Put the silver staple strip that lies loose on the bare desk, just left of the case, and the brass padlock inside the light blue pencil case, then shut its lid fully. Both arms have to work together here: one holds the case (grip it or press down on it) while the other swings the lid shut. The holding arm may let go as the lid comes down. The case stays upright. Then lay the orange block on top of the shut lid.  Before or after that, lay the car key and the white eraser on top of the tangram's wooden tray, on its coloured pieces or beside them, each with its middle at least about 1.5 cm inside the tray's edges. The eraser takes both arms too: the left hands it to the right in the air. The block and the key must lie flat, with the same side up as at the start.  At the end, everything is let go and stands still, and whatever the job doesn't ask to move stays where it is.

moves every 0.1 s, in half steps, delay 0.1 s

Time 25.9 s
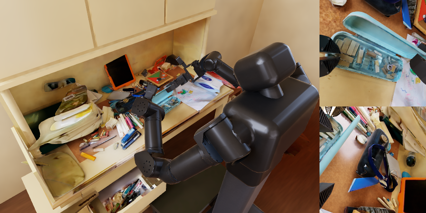C541 R515712527419556482508541591084e631681496 L501725490528577558589501455004e509691378

R523494474 L501504497
R522498475 L501504497
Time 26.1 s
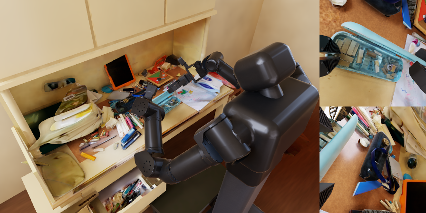C541 R517712525419556482508541591084e633683495 L501725490528577558589501455004e509691378

R519500478 L501504497
R518502481 L501504497
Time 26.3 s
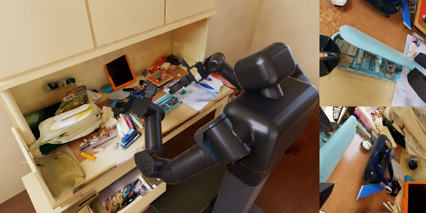C541 R519712522419556482508541591084e635685494 L501725490528577558589501455004e509691378

R515504484 L494488487
R514506487 L489470476
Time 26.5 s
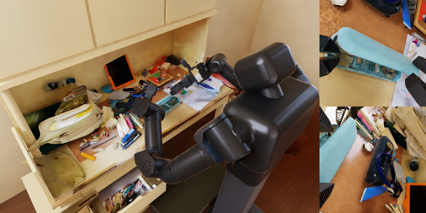C541 R520712521419556482508541591084e637686493 L501725490528577558589501455004e509691378

R512508488 L473442455503482501530
R512510488 L464422439507466501530
